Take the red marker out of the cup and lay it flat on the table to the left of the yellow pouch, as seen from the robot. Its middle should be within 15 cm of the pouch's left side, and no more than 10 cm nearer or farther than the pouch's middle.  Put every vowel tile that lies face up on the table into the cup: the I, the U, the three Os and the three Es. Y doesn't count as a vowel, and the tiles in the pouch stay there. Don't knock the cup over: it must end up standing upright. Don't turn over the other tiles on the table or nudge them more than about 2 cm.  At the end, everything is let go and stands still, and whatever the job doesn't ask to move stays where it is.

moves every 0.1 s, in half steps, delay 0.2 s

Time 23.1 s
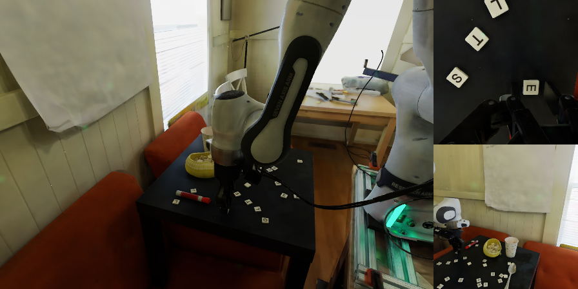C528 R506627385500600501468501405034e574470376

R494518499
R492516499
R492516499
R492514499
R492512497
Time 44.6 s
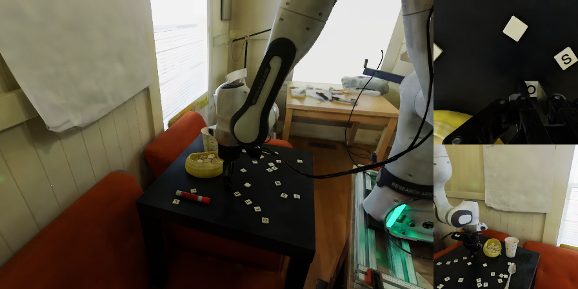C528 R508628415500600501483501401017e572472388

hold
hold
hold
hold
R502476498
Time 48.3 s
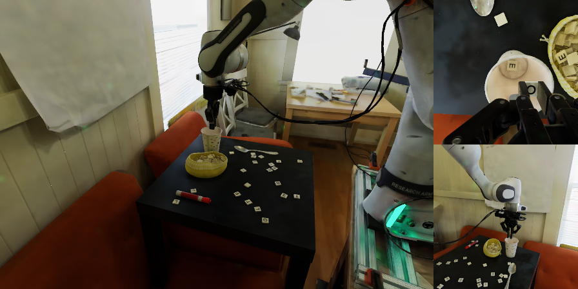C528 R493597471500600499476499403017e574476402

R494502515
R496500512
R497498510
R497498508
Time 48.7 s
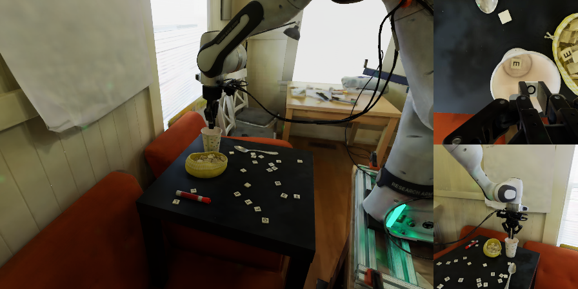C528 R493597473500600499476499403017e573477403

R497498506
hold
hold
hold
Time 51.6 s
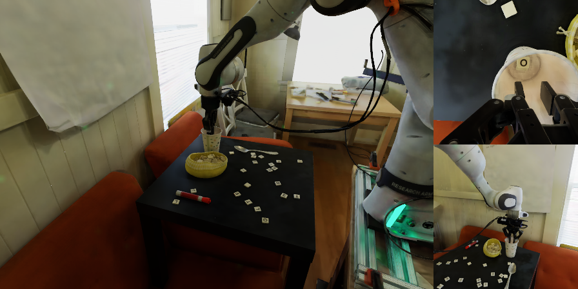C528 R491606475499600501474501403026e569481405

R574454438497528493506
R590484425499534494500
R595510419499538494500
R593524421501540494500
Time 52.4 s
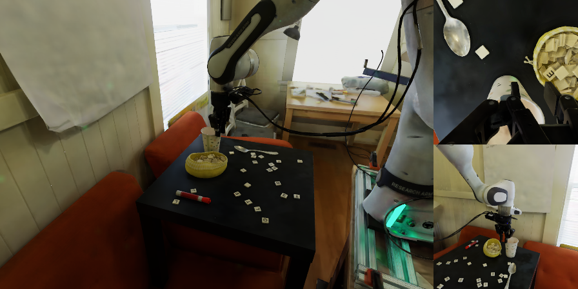C528 R502601461500600499449499414034e578471397

R579538433502542500500
R577538433502542500500
R573540434502542500500
R568538437502540500500
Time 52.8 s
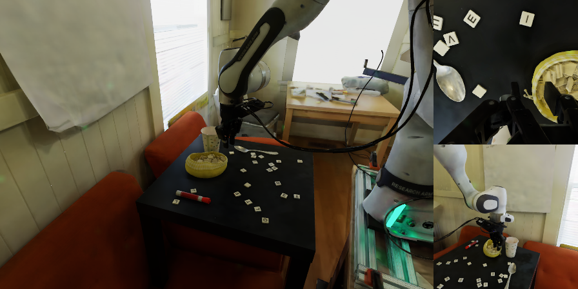C528 R511610452501600500433500426034e580469394

R554524451500530502500
R544522460500520502500
R539520469500512502500
R534522473502508502500
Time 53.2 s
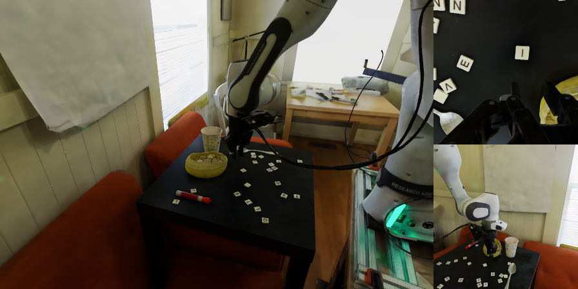C528 R518617445501600500421501438034e580468392

R528522472502506500500
R522516475
R515518480
R511518483
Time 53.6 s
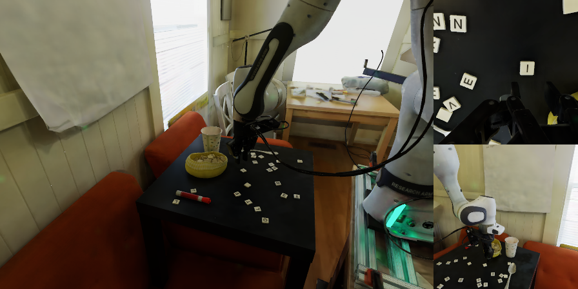C528 R522621443500600500419501441034e579468392

R510522487
R512522488
R512524490
R511522492
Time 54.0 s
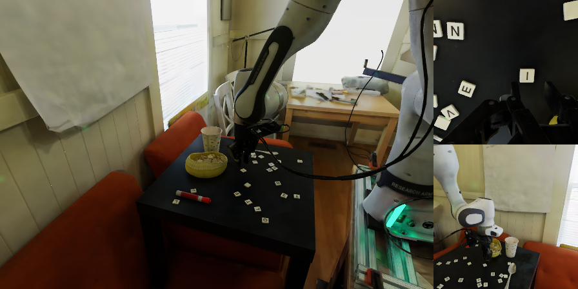C528 R523623441500600500419501442034e578469392

R511516492
R511510494
R509504495
R509502495
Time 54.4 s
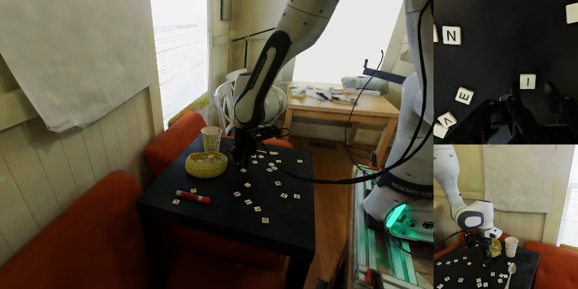C528 R523626440501600501418501442034e577470392

R509500495
R509500495
R507500497
R505498497
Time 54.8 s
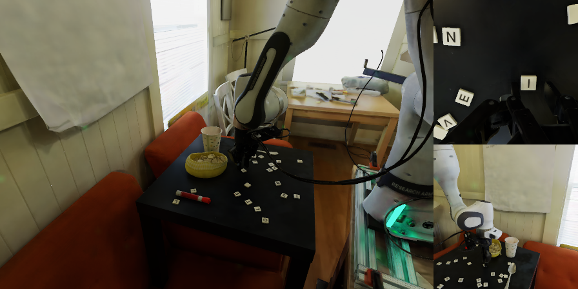C528 R524626440501600501418501442034e576471393

R502496498
R500496498
R500496498
R500496498
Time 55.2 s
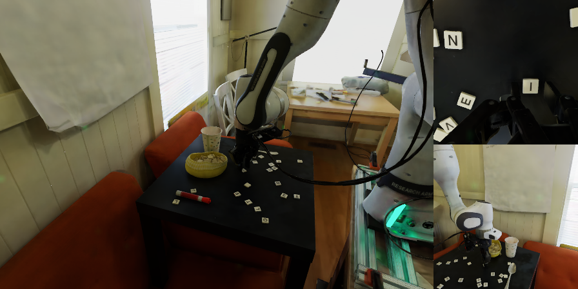C528 R524626440501600501418501442034e576471393

R500496500
R500496500
R500496500
hold
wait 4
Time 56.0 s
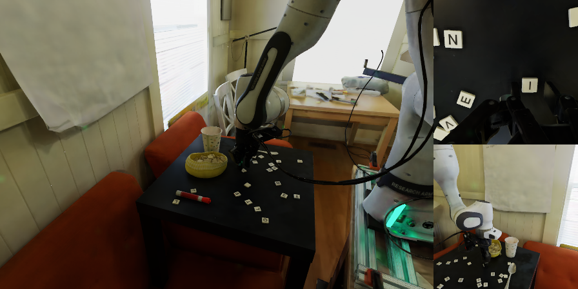C528 R524626440500600501418501442034e577470393

R500506498
R500512498498502500500
R498516498
R498520502
R497524504
R499524504
R497522506
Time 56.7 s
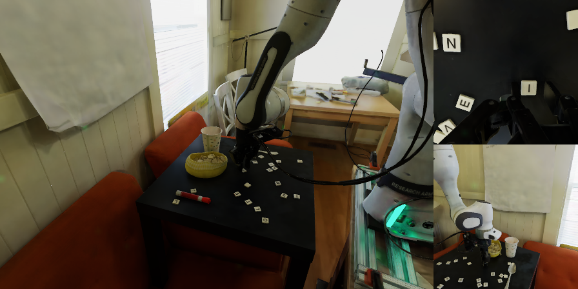C528 R524626439500600500418500443034e577470393

R497520506
R495518507
R495516507
R495516507
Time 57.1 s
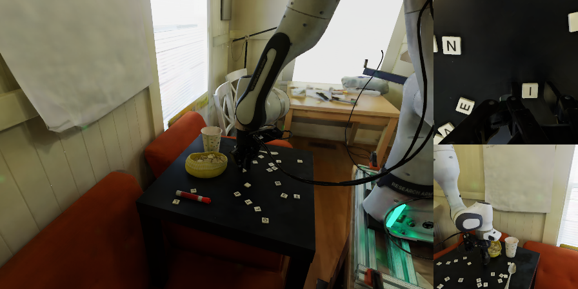C528 R525627439500600499418500443034e577471394

R495516505
R493512505
R493508505
R493502505
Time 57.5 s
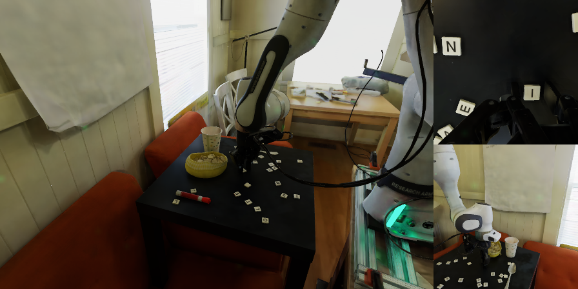C528 R525629439500600500418500443034e576471394

R495504503
R498508502
R500508500
R502506498
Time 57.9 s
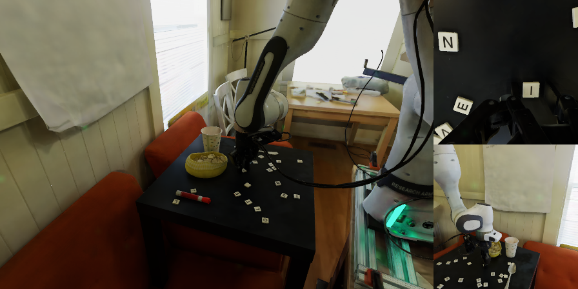C528 R524629440500600500418500443034e575472394

R504506499
R500500500
hold
hold
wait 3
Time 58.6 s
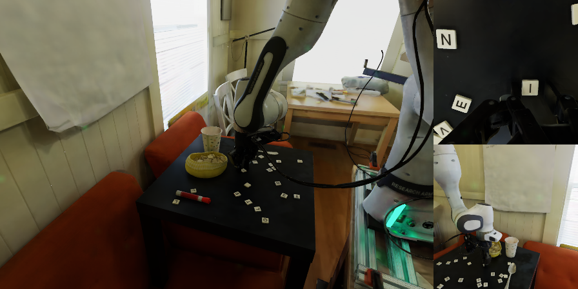C528 R523629440500600500418500443034e575472394

hold
R502498498
R502498498
R502498498
R502498498
R502498498
R502498498500500498466
R504498499500500498466
R504498499500500498469
R508498501500500498479
R508500501500502498483
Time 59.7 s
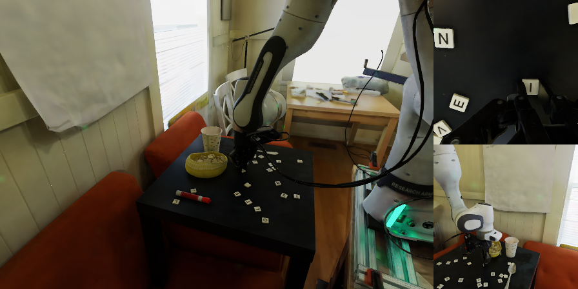C528 R523629440500600500418500443019e575472394

R508500501500502498483
R508500501500502500483
R508500501
R508500501
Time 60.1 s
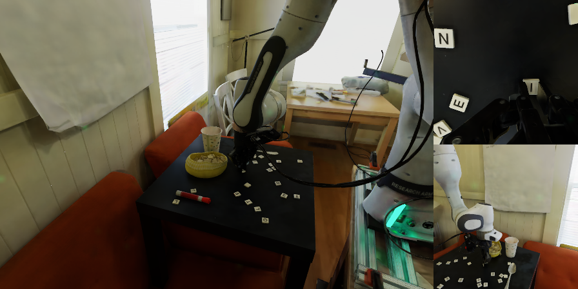C528 R523629440500600500418500442017e575472394

R508500501
R508500501
R506476503
R506452503
R492428515
R474408522
R459400530
R452400537
R449406541
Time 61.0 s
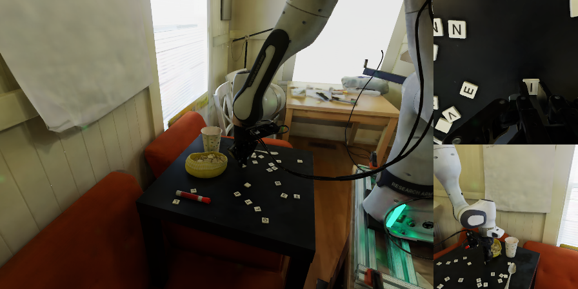C528 R522623443502600500418502442017e577470393

R449412543
R447416545
R445418544
R442424548
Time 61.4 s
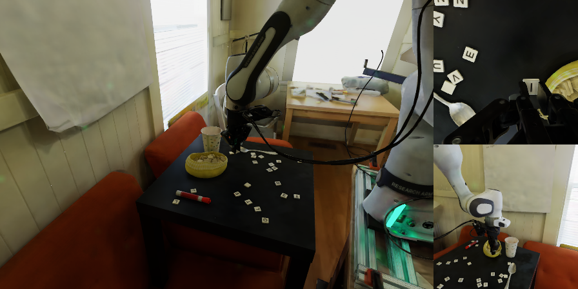C528 R516611450501600500418501442017e581468392

R440428552
R436442559
R436456565
R448476553
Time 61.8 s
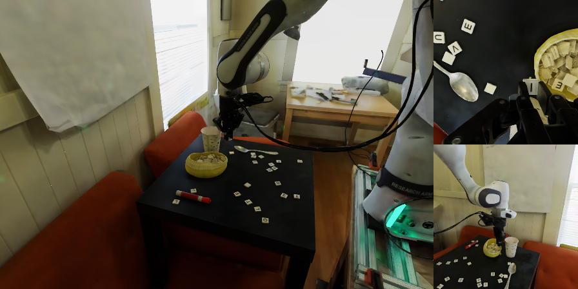C528 R509602456501600499418500442017e581467393

R450490549
R451498543
R451498541
R454496536
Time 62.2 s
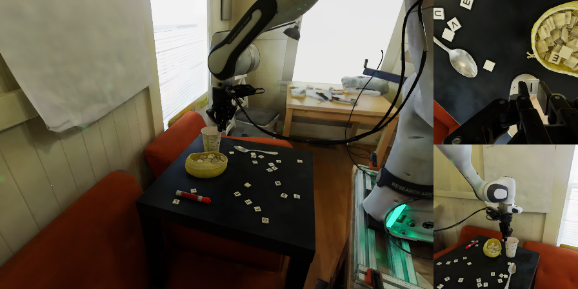C528 R503597465501600500418501443017e578470395

R457496528
R460496522
R463496517
R465496515
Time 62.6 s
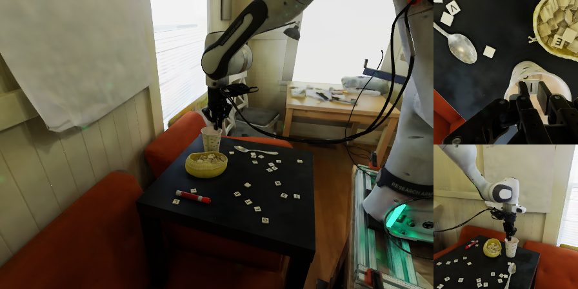C528 R499598470503600501418503443017e574474398

R466496513497498506490
R466496511497498506490
R469496507497498506490
R471494504495498505490
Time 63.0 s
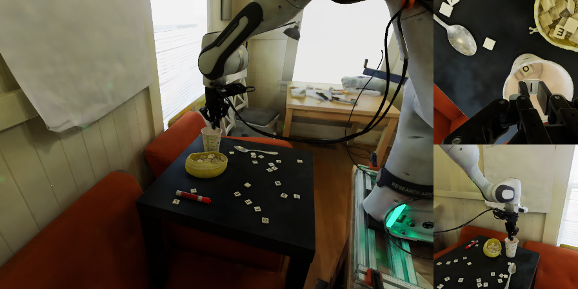C528 R496598473503600502418504443017e572476399

R476494500495498507490
R478492499495500507490
R481492495495498507490
R481492493495498507490
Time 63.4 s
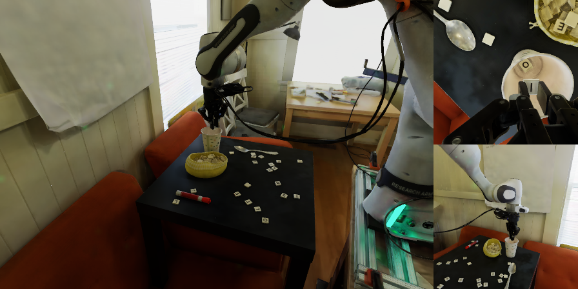C528 R495598474504600502418504443017e570478400

R481492493497498508490
R485492494497498506490
R490494497
R494496497
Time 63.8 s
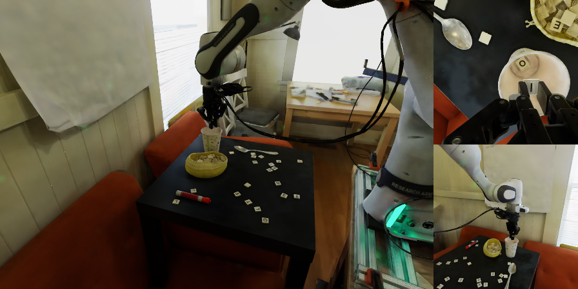C528 R494598474502600501418503443017e570478400

hold
hold
hold
hold
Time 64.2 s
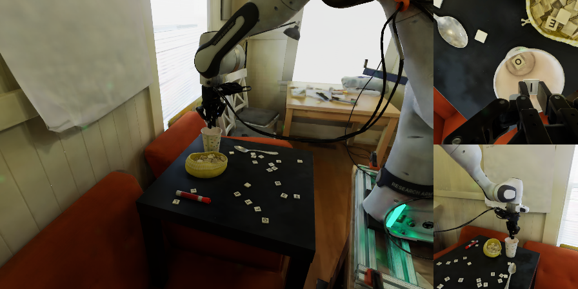C528 R493598474501600500418501443017e570478401

R502520498
R502542498
R502564498
R502580502
R499572506
R499560508
R497536508
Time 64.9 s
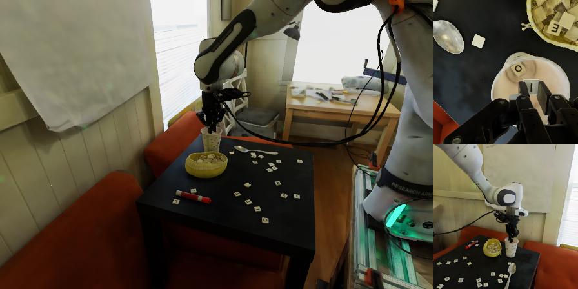C528 R493604472502600498418501443017e569480402

R497518508
R495508507503500505514
R495504507503500505509
R495504507503500505509
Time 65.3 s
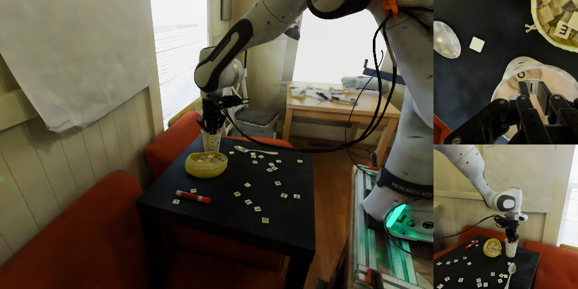C528 R493610472502600498418501443017e567483403

R497504508
R497480506
R500458502
R506430499
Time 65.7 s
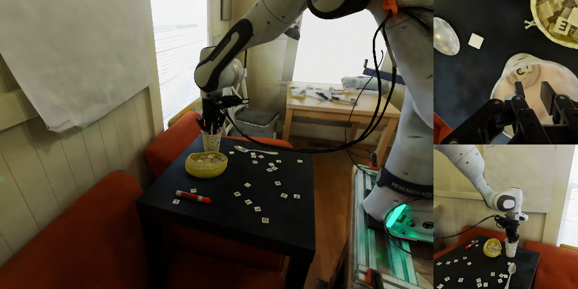C528 R493610473501600499418500443026e567483403

R511406496
R541410484501506496508
R571424472499514494508
R599458460499520492506
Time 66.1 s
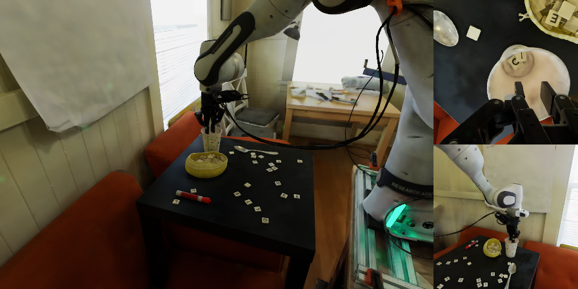C528 R491602474498600500418498443027e569480402

R613486450499524492500
R615510447499526492500
R611522448503526494500
R606528451503528496500
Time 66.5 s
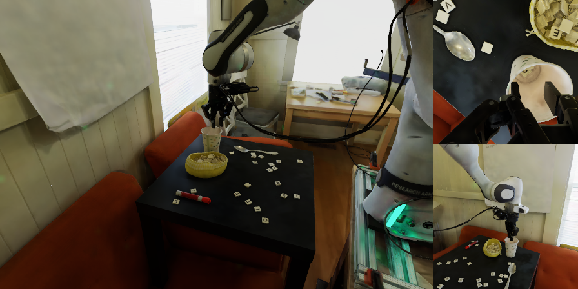C528 R500597471499600499414498449034e576473399

R604530451505528497500
R602530453505528497500
R600530454504528499500
R596530454502528498500
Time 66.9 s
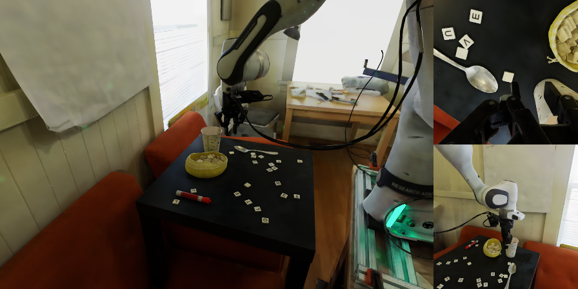C528 R514603466500600499408499460034e581469396

R594530455502528498500
R587536457502526500500
R579540461502522500500
R557528468502518500500
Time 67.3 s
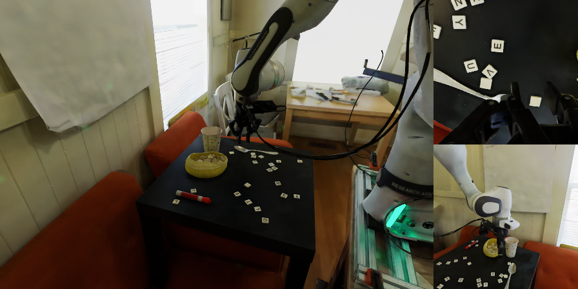C528 R527610461501600499404501471034e584467395

R542530476502512500500
R529530484502510502500
R522532487500506502500
R520536489
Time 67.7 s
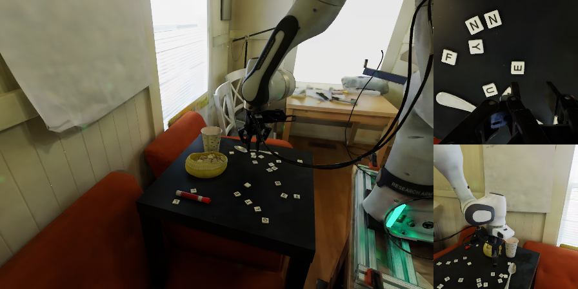C528 R535616457501600500403501477034e584466395

R515528494
R510526500
R506524501
R504522501
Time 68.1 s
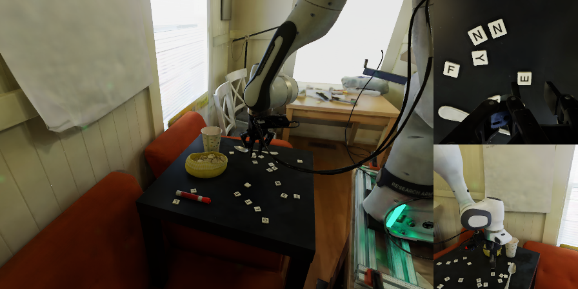C528 R537620455500600499402500479034e583467396

R504524501
R504524503
R504524503
R503518505
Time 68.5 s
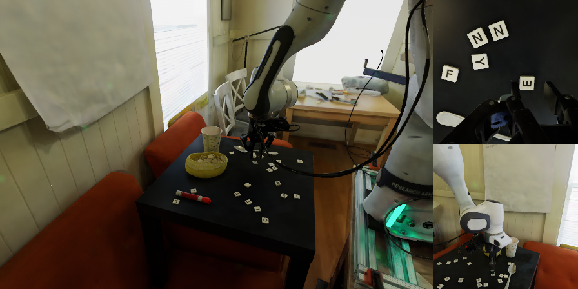C528 R538623455500600499402500479034e581469397

R501512504
R499508504
R499504504
R499504506
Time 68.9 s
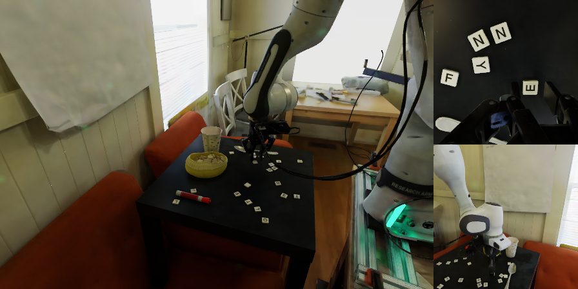C528 R538625455500600499402500479034e580470398

R499502506
R499502504
R497502504
hold
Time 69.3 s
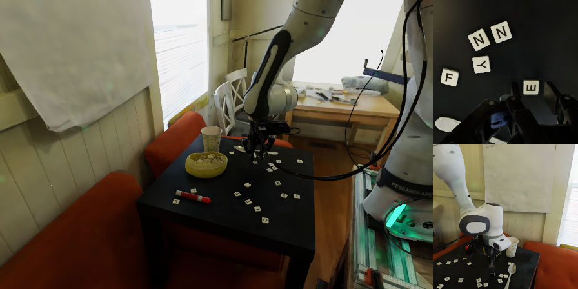C528 R538626455500600500402500479034e580470398

hold
hold
hold
hold
